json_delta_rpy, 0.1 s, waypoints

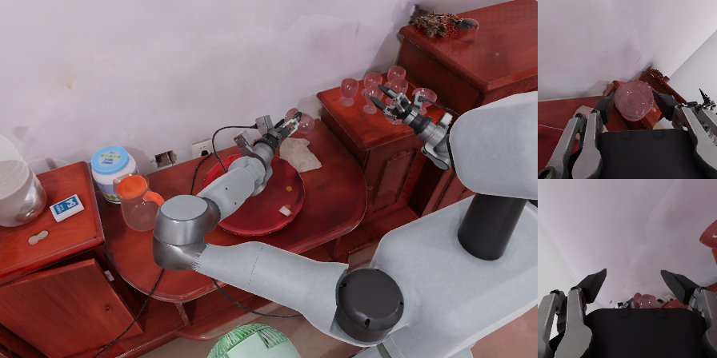R 595 -255 334, 81 50 31, 47 -23 -85, 92. L 663 -3 265, 60 -80 -10, -55 -50 67, 66. Camera -151 453 1053, 59 -27 -76, -42 -91 0

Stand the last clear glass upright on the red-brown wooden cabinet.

{"right": {"position": {"x": 7.3, "y": 35.7, "z": 6.9}, "rotation": {"roll": 5.9, "pitch": -0.9, "yaw": 1.7}, "grip": 0.93}, "left": {"position": {"x": -8.3, "y": -34.5, "z": 32.5}, "rotation": {"roll": -15.3, "pitch": 1.0, "yaw": -0.1}, "grip": 0.49}}
